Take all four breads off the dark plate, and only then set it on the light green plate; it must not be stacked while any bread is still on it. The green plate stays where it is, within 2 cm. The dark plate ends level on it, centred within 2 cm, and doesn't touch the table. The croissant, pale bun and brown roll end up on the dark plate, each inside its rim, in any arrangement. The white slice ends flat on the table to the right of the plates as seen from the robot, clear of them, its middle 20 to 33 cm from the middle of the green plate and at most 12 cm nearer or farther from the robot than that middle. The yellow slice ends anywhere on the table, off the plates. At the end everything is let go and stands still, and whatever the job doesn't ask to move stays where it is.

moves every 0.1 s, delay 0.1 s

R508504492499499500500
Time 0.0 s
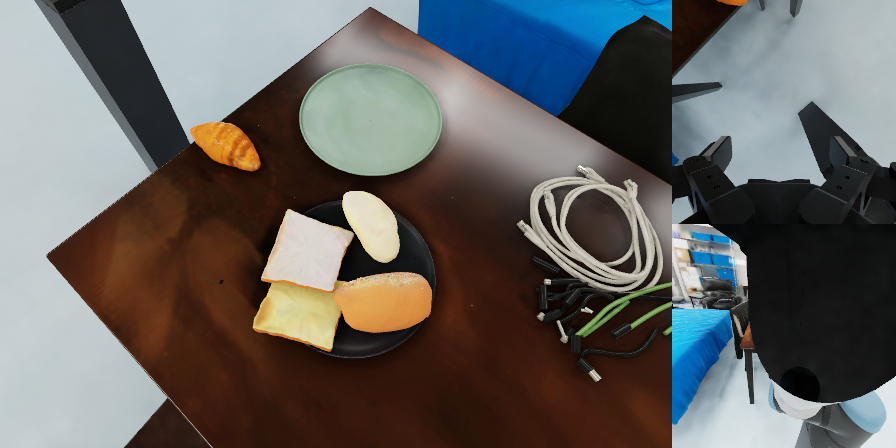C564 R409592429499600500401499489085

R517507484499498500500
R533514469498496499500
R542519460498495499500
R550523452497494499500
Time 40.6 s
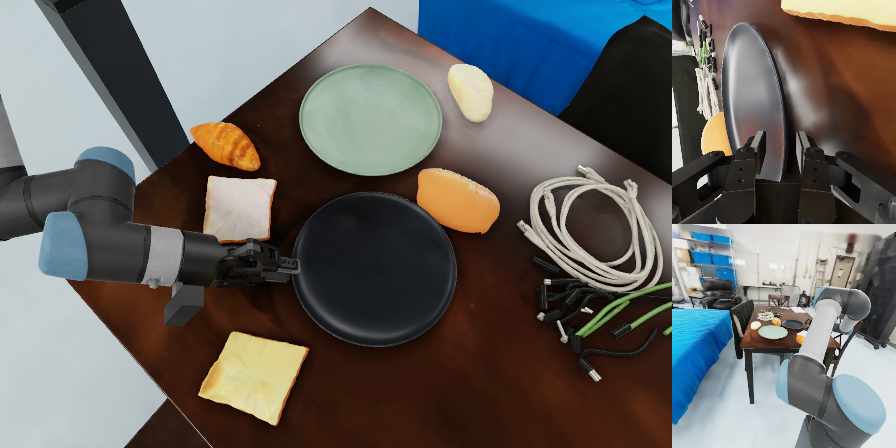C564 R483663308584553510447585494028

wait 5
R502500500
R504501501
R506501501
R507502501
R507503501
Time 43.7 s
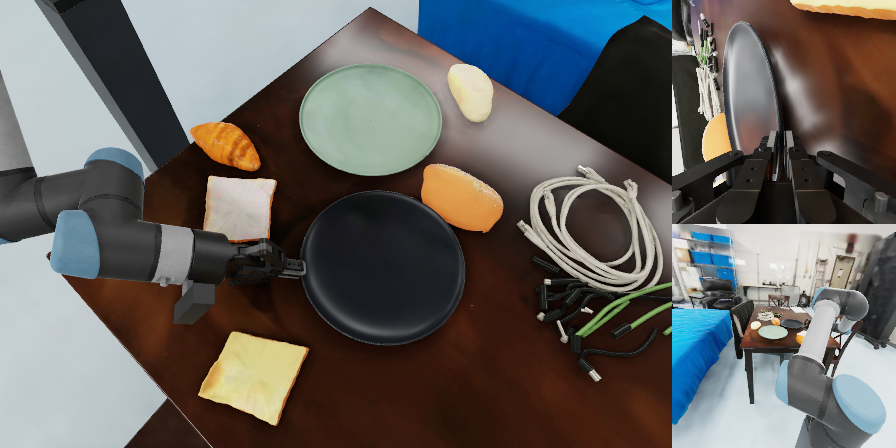C564 R487663308584553510447585494006

R500498500500500500522
R500498500500500500522
R500498500500500500512
hold
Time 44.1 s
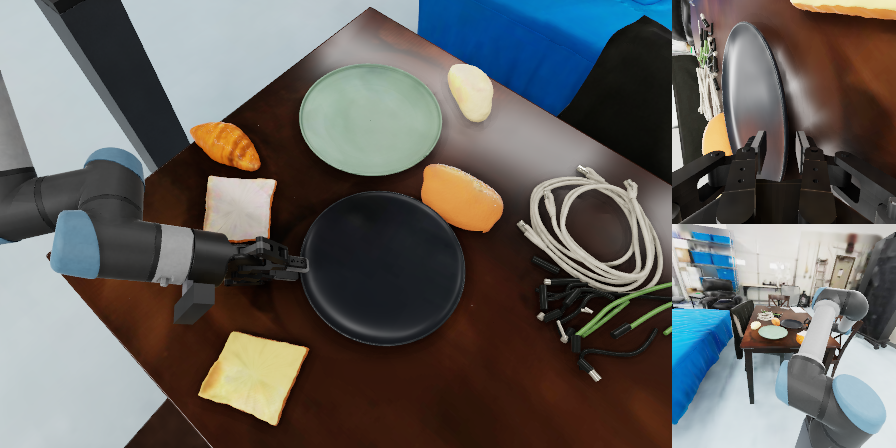C564 R487663308584553510447585494028

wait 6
R503500500
R505501501
R506502501
R505503501
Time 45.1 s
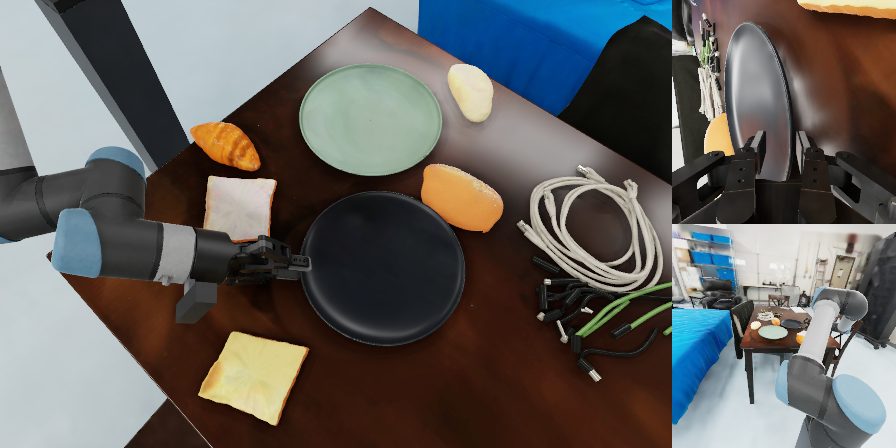C564 R488662308584553510447585494028

R506504500
R506504500
R504505500
R501505501
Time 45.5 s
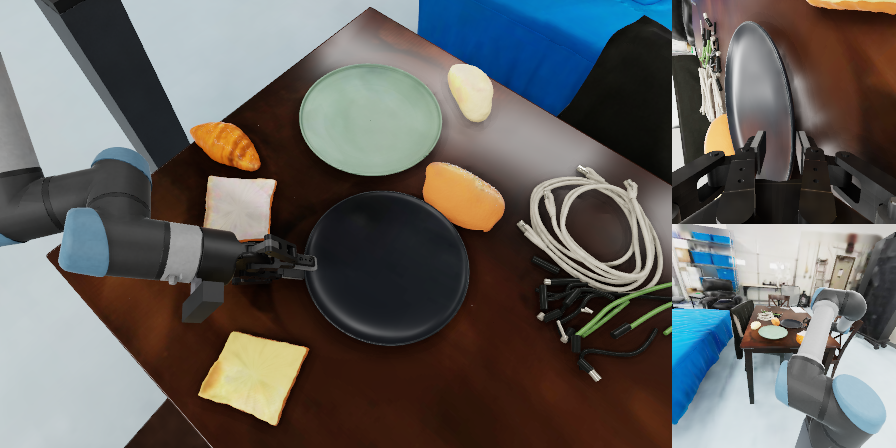C564 R490662309584553510448585494028

R500505500500500500472
R500504500500500500472
R500504500500500500472
R500504501500500500487
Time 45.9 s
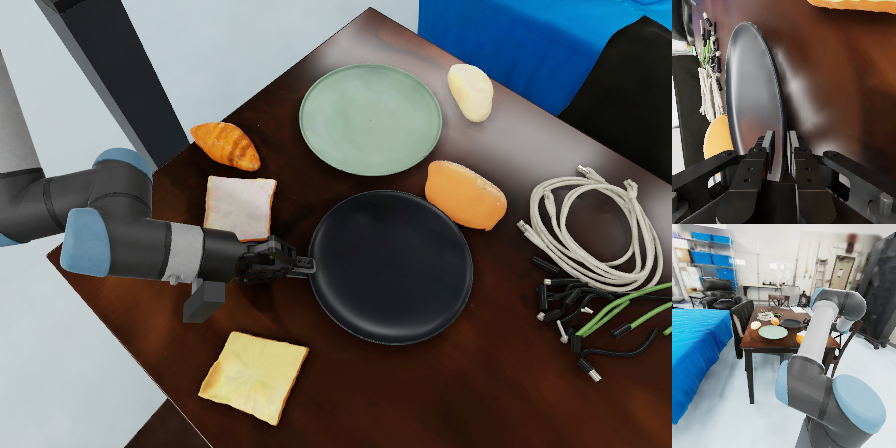C564 R490662308584553510448585494010

R500503501500500500494
R500502500501500500494
R500502500501500500494
hold
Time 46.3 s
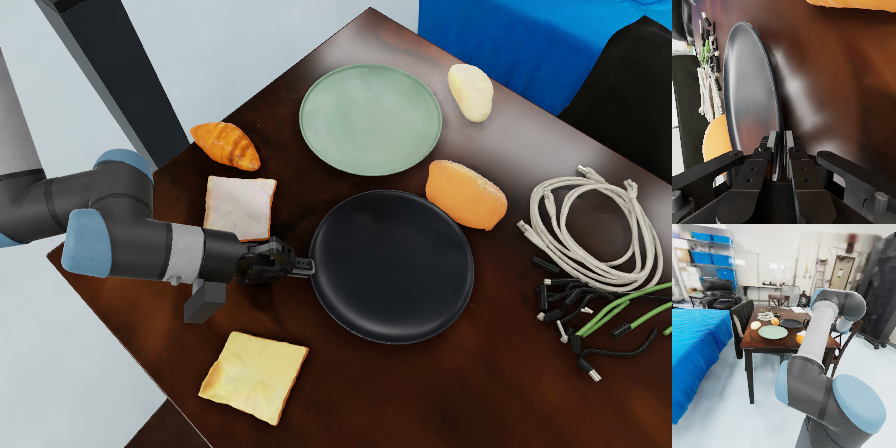C564 R490663309584553510448585494006

hold
hold
hold
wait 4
R499501500500500500514
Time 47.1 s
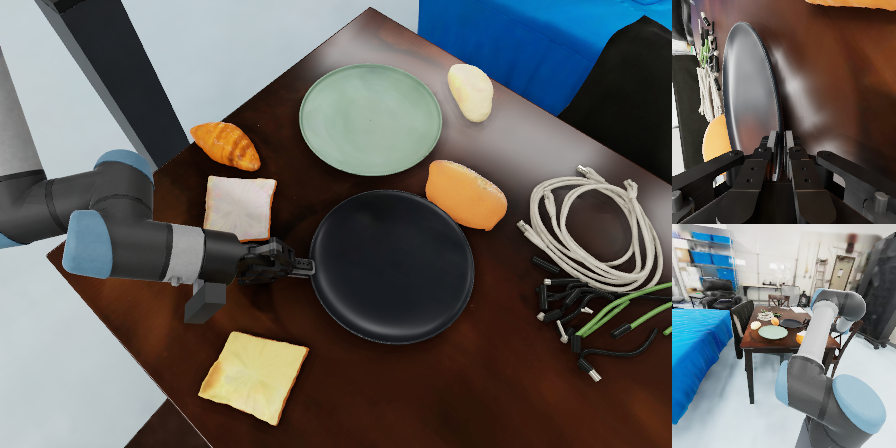C564 R490663309584553510448585494006

R498503500500500500508
R498502500500500500508
hold
hold
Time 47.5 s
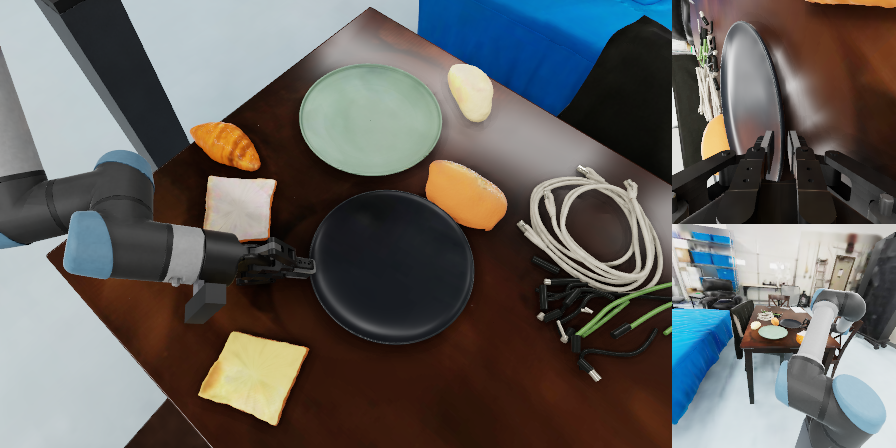C564 R490664309584553510448585494015

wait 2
R502501499
R505502500
R508503500
R508503501
R506502501
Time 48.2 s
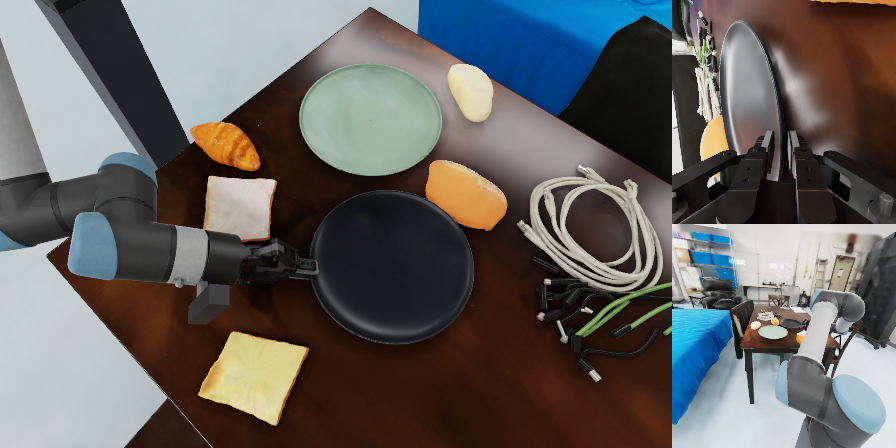C564 R491664309584553510448585494014

R503500501
hold
hold
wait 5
R500499499499500500486
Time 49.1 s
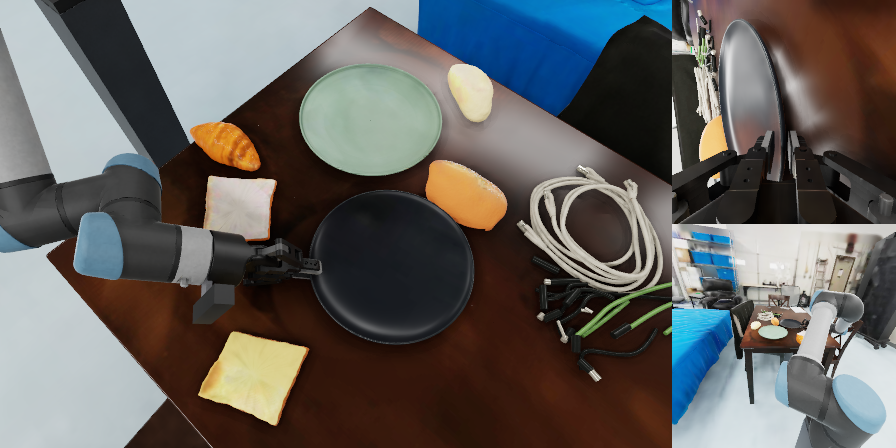C564 R492665309584553510448585494014

R500499499499500500486
R500500500500500500487
R500500500500500500493
R500500500500500500493
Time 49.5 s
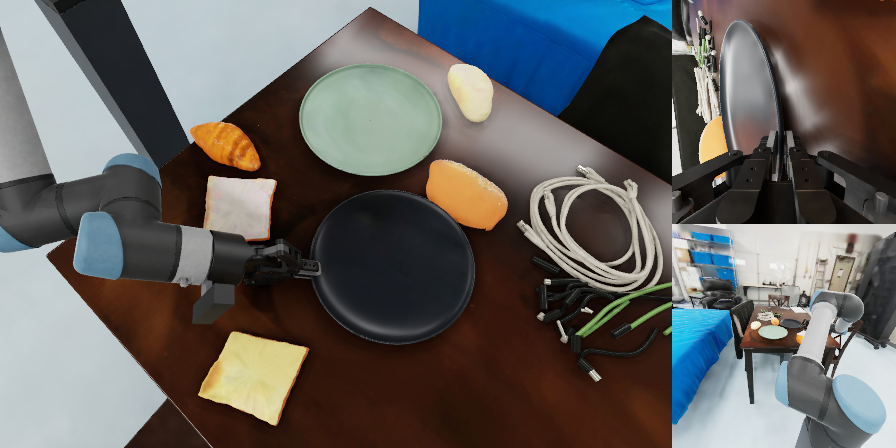C564 R492665309584553510448585494007

R500500500500500500493
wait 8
R497493497
R493487493
R492471496500500497493
R493460500500501494493
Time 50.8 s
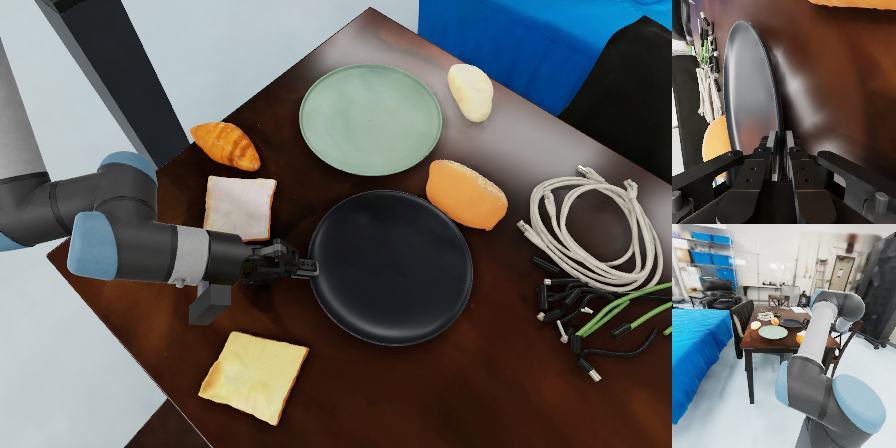C564 R491662308584553510448585494007

R495451516500503492494
R495451527500505491494
R496463547500509493494
R497476558500511496494
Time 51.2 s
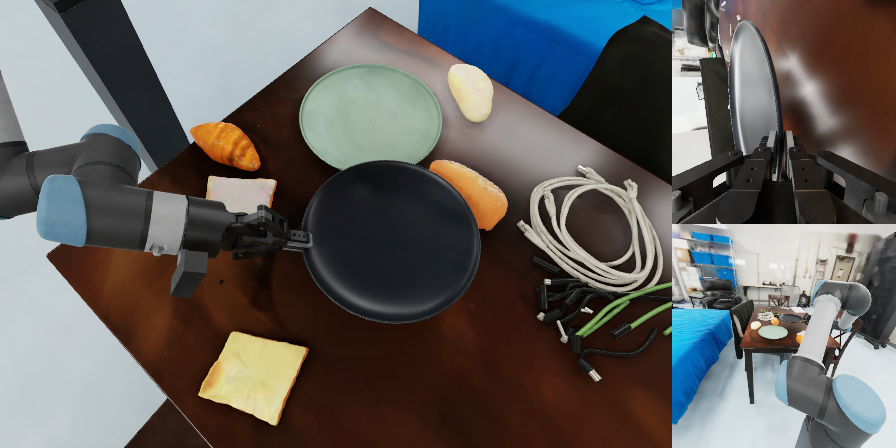C564 R490647315589544507456590497007

R498490567500513499494
R498494567500513500494
R499497568500513500494
R499497568500513500494
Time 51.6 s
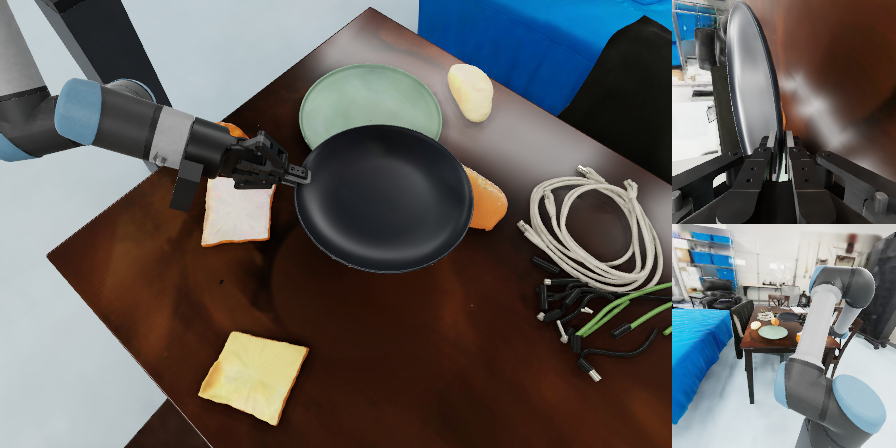C564 R489643339590543493457590504007

R500498569499513499494
R499498569499513499494
R499499568500512500494
R499500568500511500494
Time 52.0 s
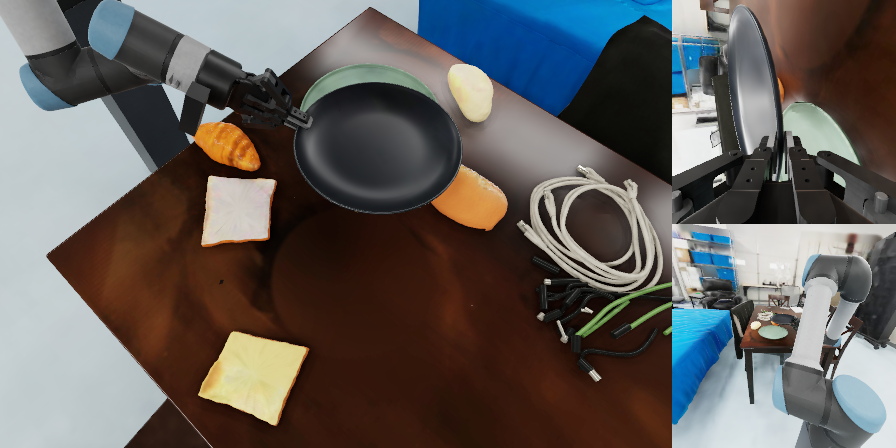C564 R488643365588542478459591511007

R499504565500509500494
R498507562499507500494
R498509548500504500494
R498509538
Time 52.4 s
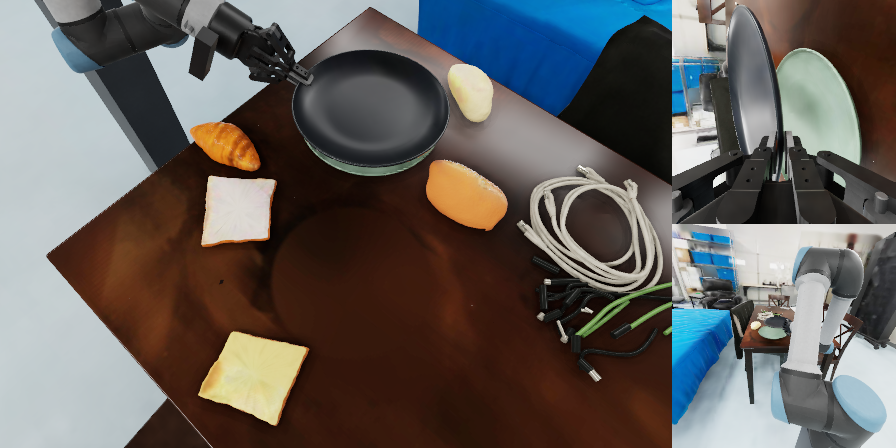C564 R488645388585543468460590515007

R499506519
R499503508
hold
hold
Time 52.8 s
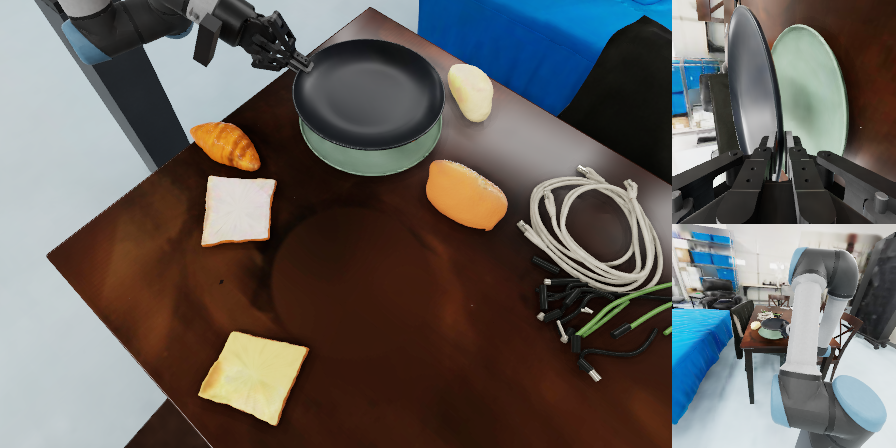C564 R488647395585543468460590515007

hold
R503510502500501502494
R506520505501501504494
R508526507502500505494
R507526506502500504494
R504521504
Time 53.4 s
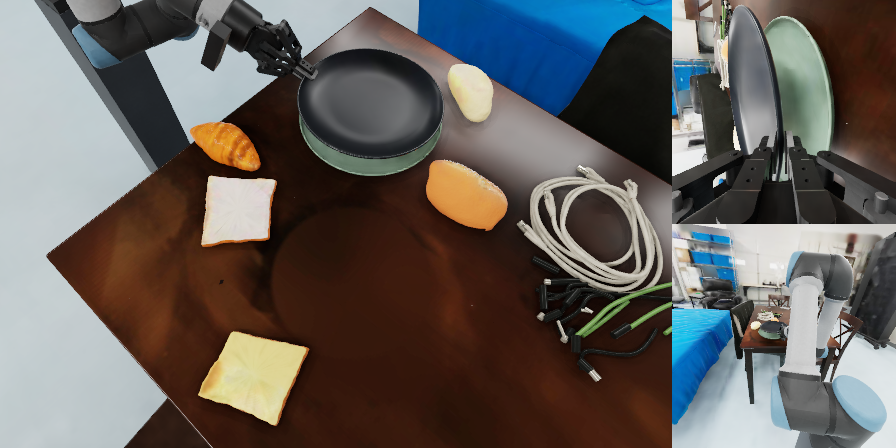C564 R489653397582547468456588517007

R502518502
R500509501500500500514
R501504500500500500513
R501500500500500500513
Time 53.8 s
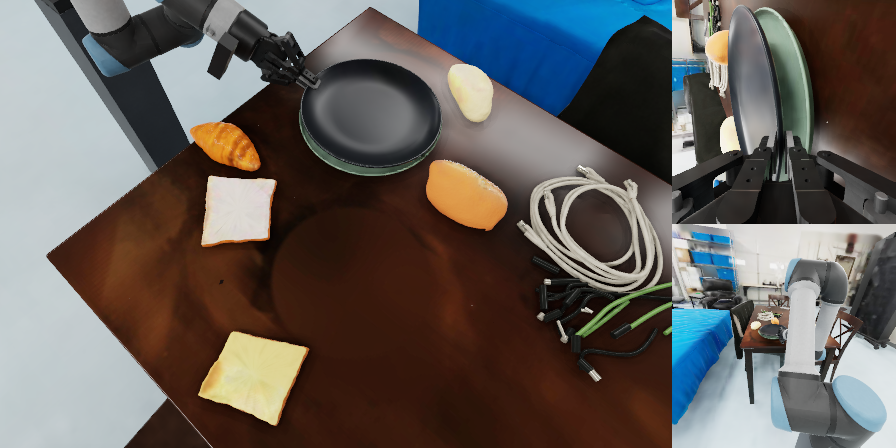C564 R490659398582548468455588518011

hold
hold
hold
hold
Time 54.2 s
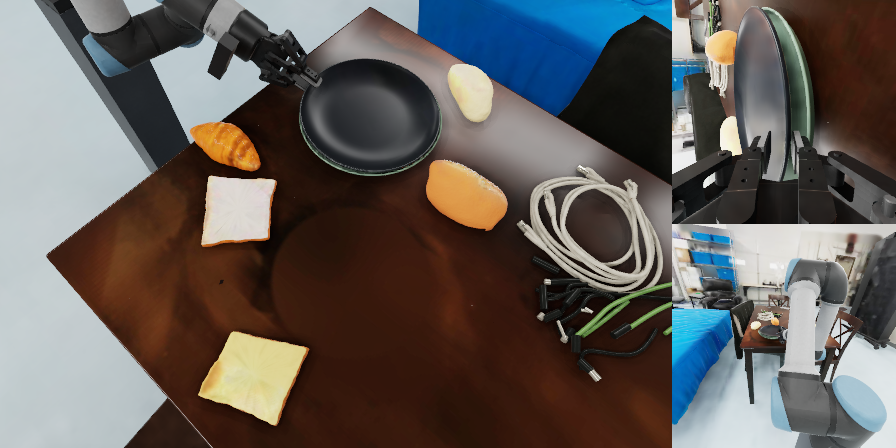C564 R490659397582548468455588518020

hold
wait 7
R500500500502500506500
R500499500504500511500
R501497500507500518500
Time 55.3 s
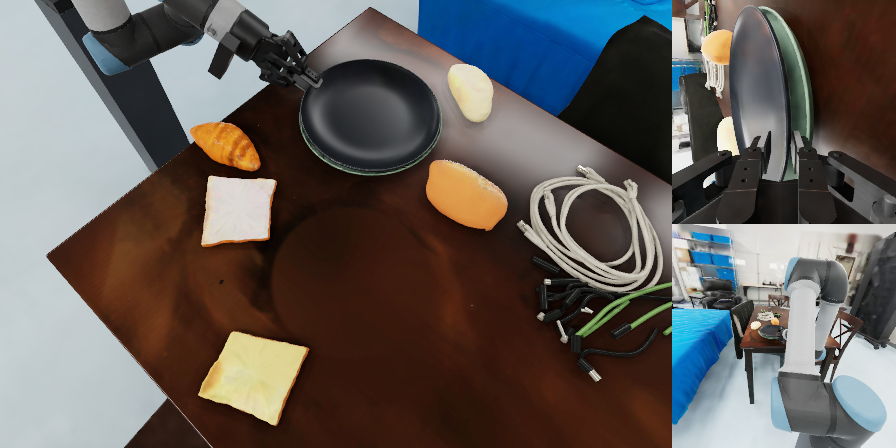C564 R490659397580552469452585519020

R501496500509500522500
R496494501509499525500
R491492503509499525500
R489479506508499525540
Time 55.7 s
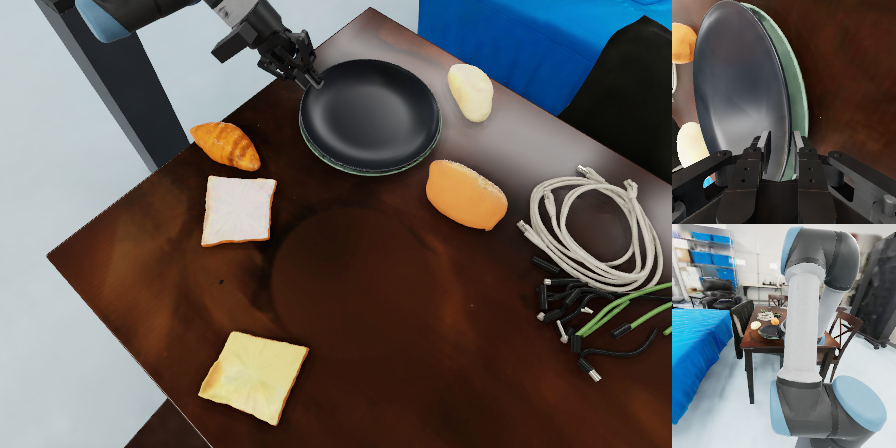C564 R489659398561576477430565528020

R490466507508499525540
R521467505502493520540
R552478502498487515540
R576489501494483511540
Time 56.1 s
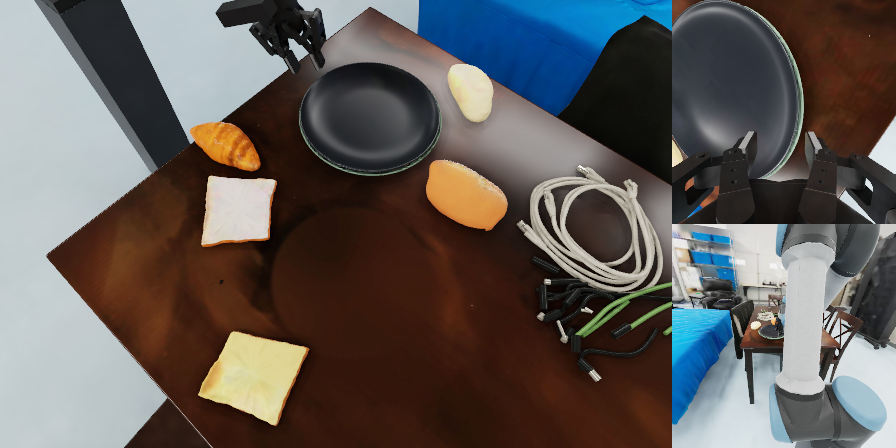C564 R491650400537592485413540528049

R576493501494483511530
R576496501494483510519
R576496501494483511507
R575496501494484511500
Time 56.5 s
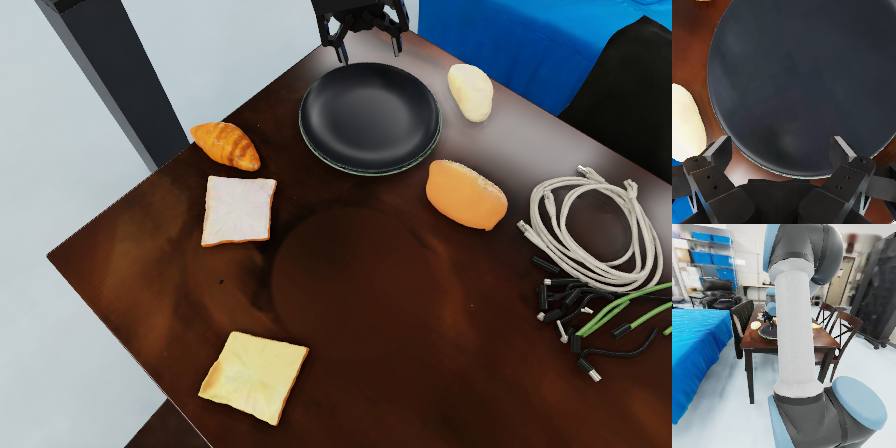C564 R520647400527595485404528505085

R576496501494484511500
R574497501494484510500
R572498501494484510500
R555499500496487508500
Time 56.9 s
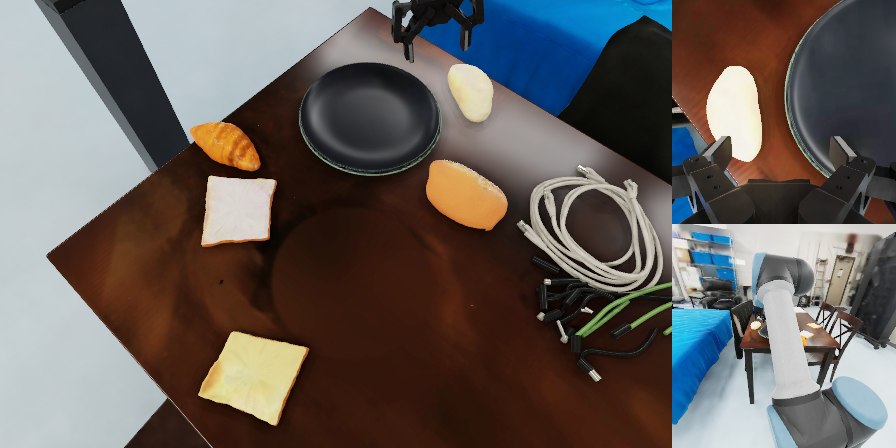C564 R548645401518597482402515483085

R540500500497491506500
R518500500499496503500
R508501501
hold
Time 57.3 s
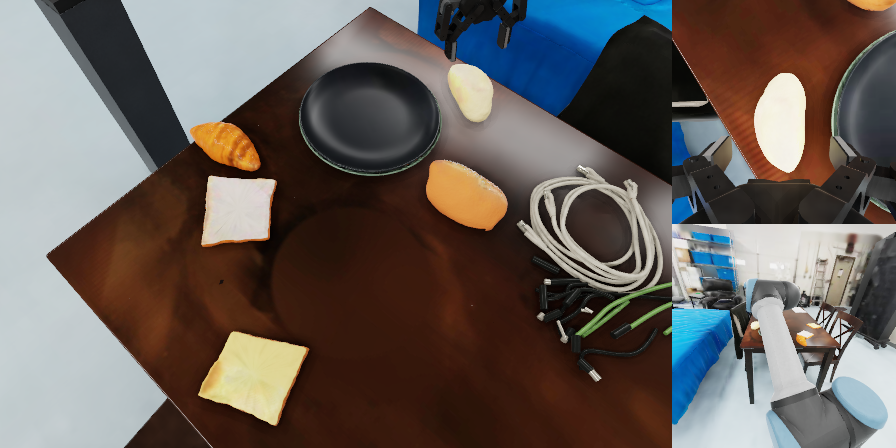C564 R561645401513597480404507473085

hold
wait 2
R501510497
R503519495
R505530493
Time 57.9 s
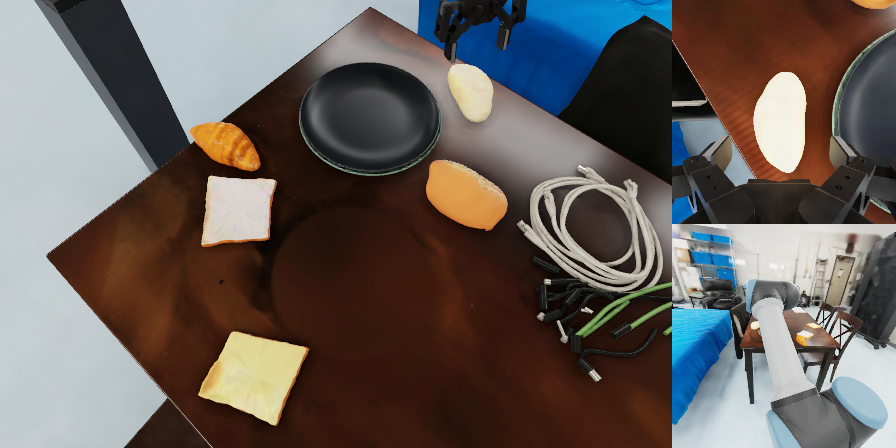C564 R561647401513597480404507473085

R505535491
R504534491
R504529491
R503523493
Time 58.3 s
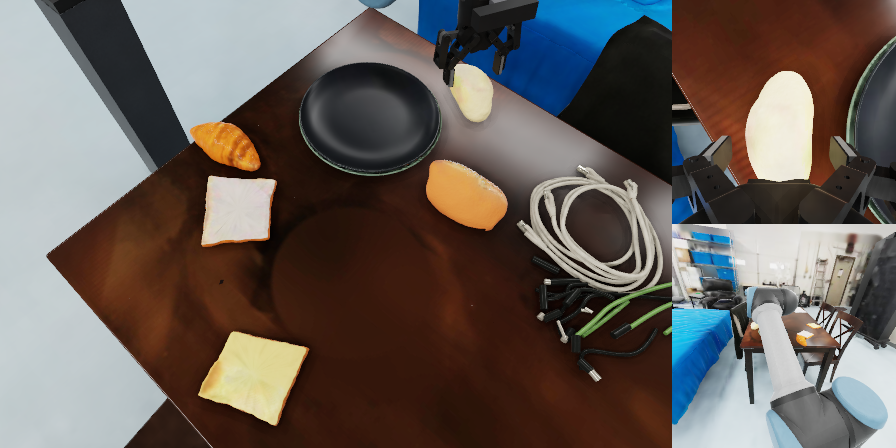C564 R563658398513597480404507473085

R503520493
R501511495500500499460
R500505496500500499460
R499500498500500499460
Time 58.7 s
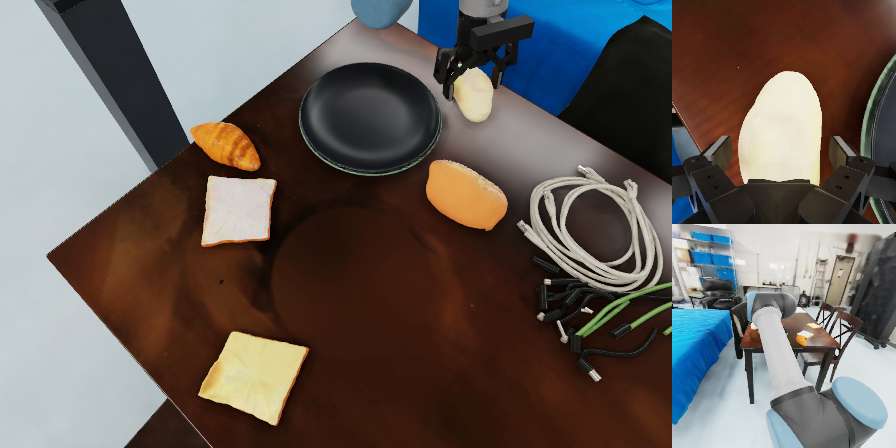C564 R564665397513597480404507473077

R500498497500500500460
R499498498500500500460
R499498498500500500460
R499499499500500500460
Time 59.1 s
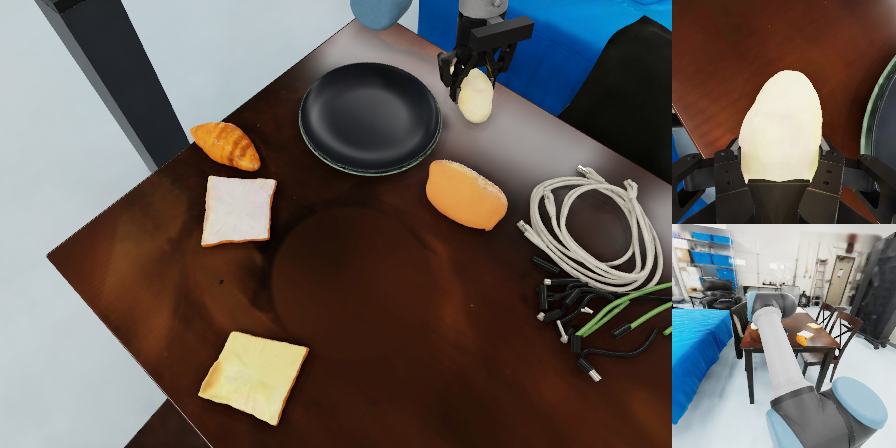C564 R564665397513597480404507473053

R500499498500500500460
R500499499
hold
hold
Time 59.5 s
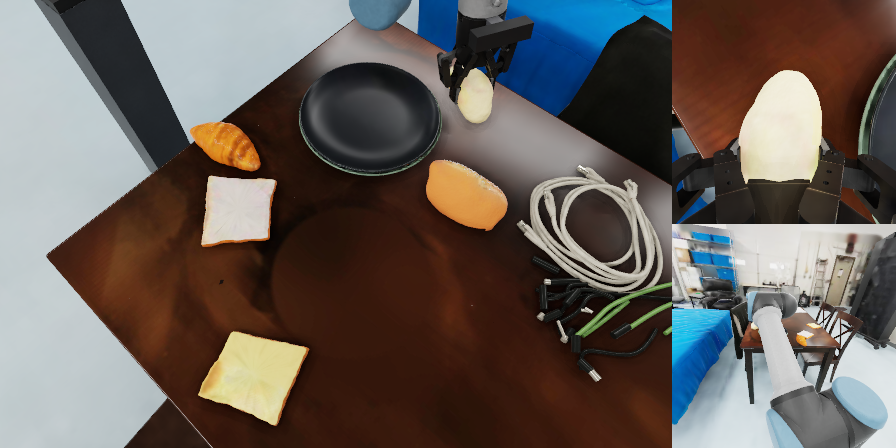C564 R564664397513597480404507473053

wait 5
R497488499
R494476498
R476463491500503500490
R460459485500506500490
R441470477499511499490
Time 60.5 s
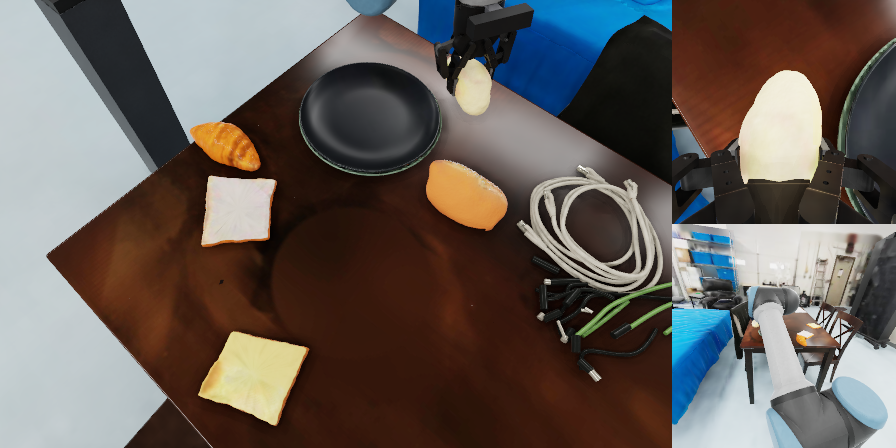C564 R559657395512597480404507475052

R434485473499513499490
R443505476499512499490
R457515482500508500490
R477520490500504500490
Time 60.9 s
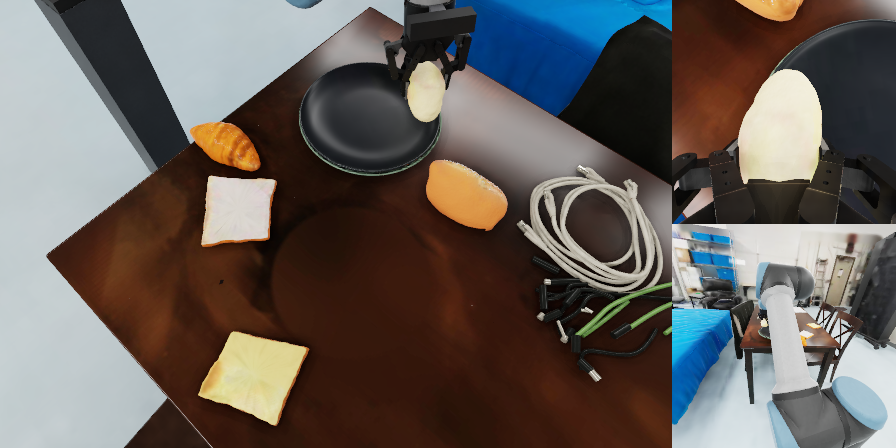C564 R537654387510597479401507488052

R487518494
R497509497499500499528
R498504499499500499528
R499500500500500500528
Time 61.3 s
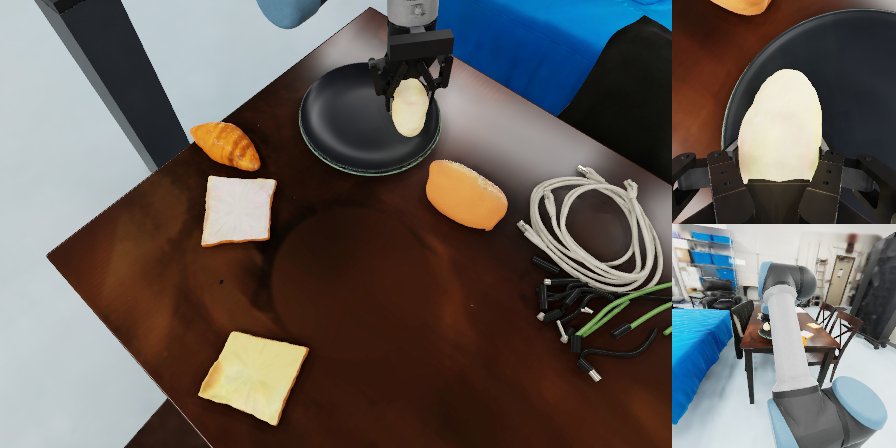C564 R533660385509597478401507490055

R499499500500500500522
R500498499500500500510
hold
R500498499
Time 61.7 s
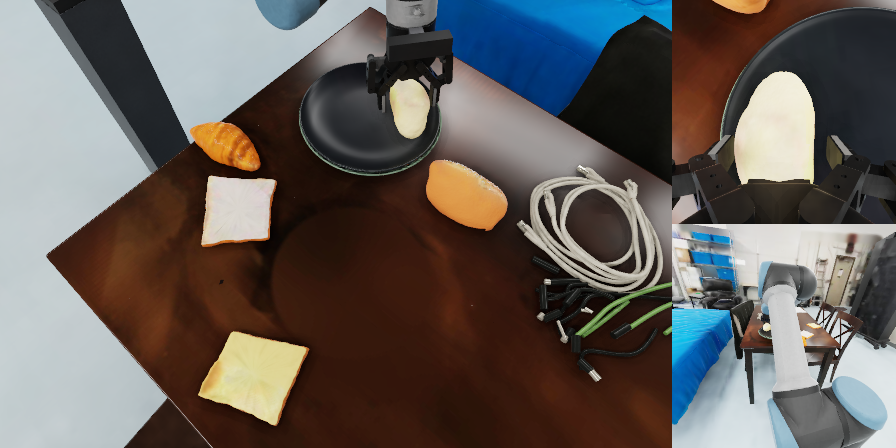C564 R533660385510597478401508490080

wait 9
R499488502
R498477504
R502465491496489499506
R508463477493479498506
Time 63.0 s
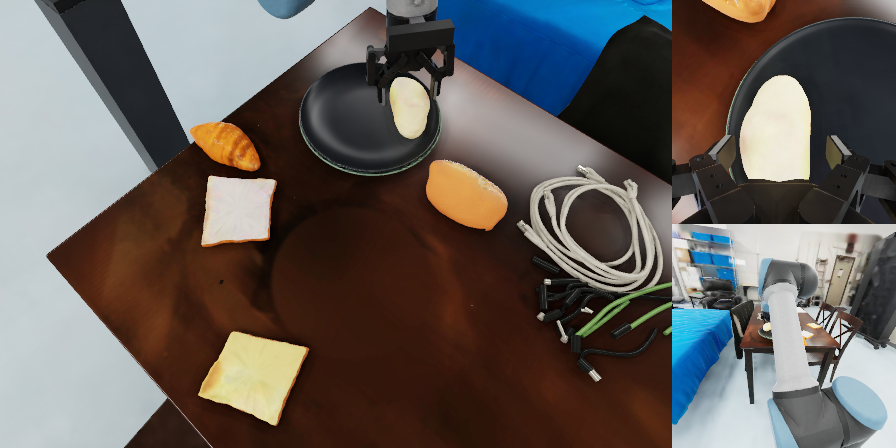C564 R532654385510597478401508489079

R515475458490469497506
R518490449489466496500
R520501443488464496500
R520503443488464496500
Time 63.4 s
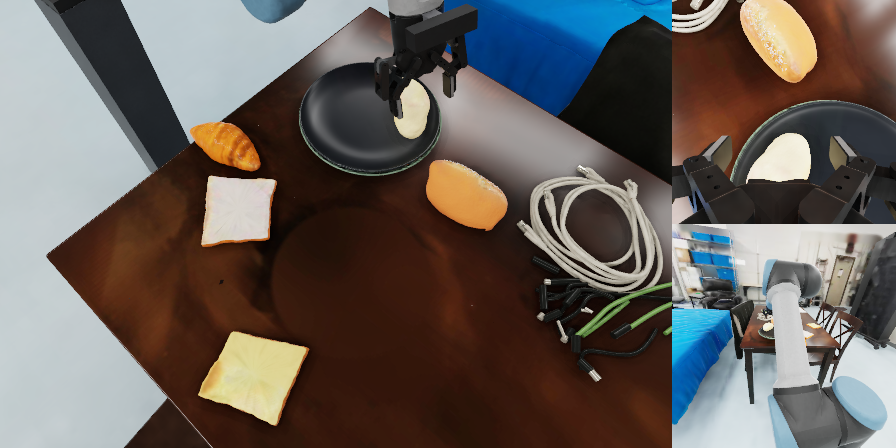C564 R537646369523593472412508453085

R520505446489466497500
R518506449490468497500
R514506462493476498500
R510505473495483499500
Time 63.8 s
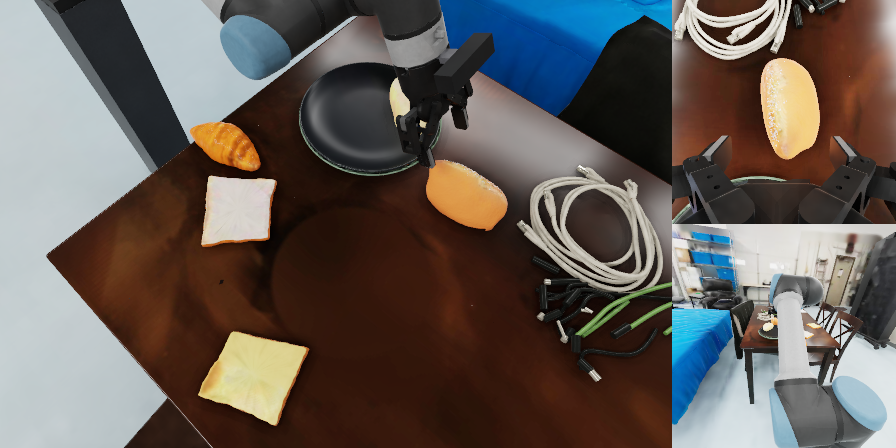C564 R544646350539588473440502420085

R505505489498492500500
R502505495499496500500
R500505501
R500504500
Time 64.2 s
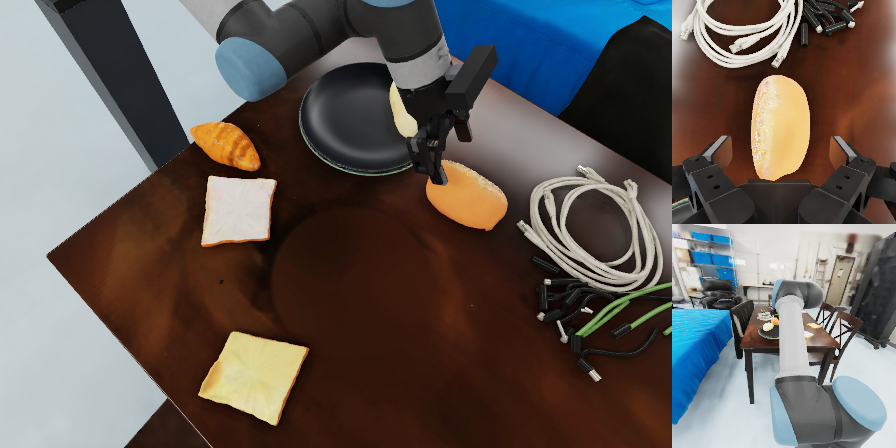C564 R546646345543587474449500414085

R500505501
R501504501
R501503501
R500502501
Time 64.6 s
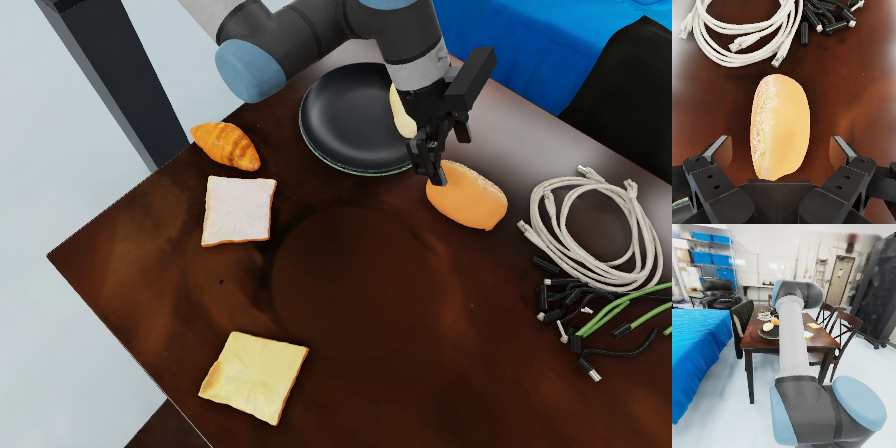C564 R546647345543587475449500414085

hold
hold
hold
hold
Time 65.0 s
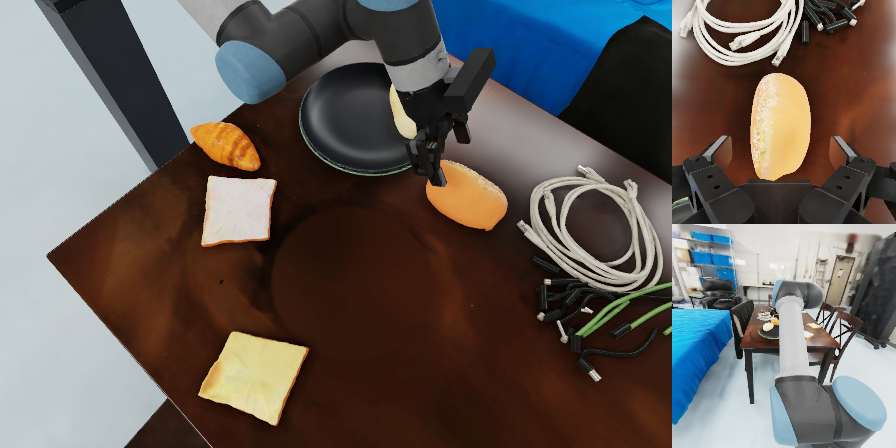C564 R546647345543587475449500414085

R505508498
R509517495
R514528492500501500500
R516532491
R515531492
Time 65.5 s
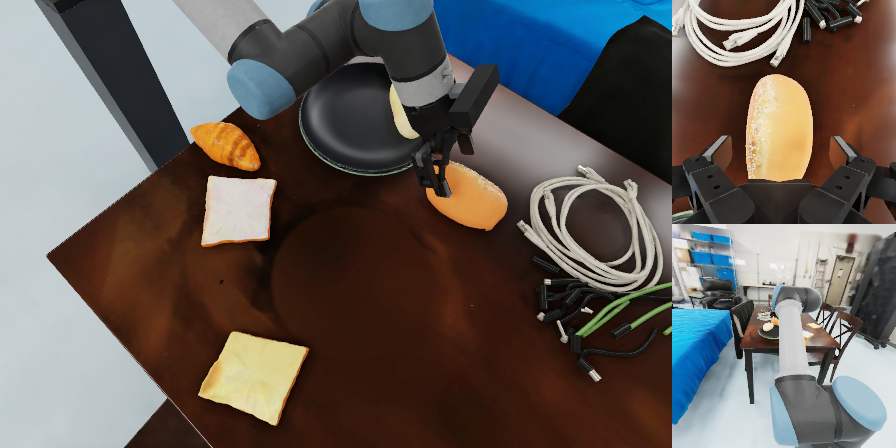C564 R549654343543587474449500414085

R513527494
R510522495
R509520496
R505512498500501501460
